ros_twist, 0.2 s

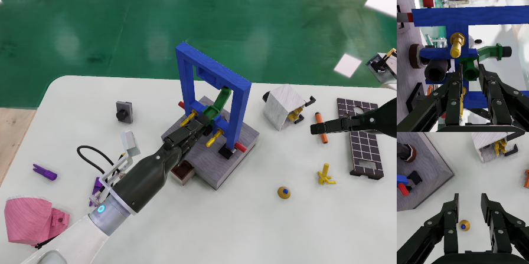R 504 -252 186, 37 36 -85, 22 -93 -30, 30. L 527 7 173, 76 -64 0, -1 -1 100, 22. Camera 238 -3 651, 49 4 -87, 2 -100 -3

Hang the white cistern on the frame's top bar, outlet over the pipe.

right_twist: {linear: {x: 0.106, y: 0.023, z: -0.103}, angular: {x: -0.18, y: -0.50, z: 0.35}}
right_gripper: {position: 0.030}
left_twist: {linear: {x: 0.000, y: 0.000, z: 0.000}, angular: {x: 0.00, y: 0.00, z: 0.00}}
left_gripper: {position: 0.010}
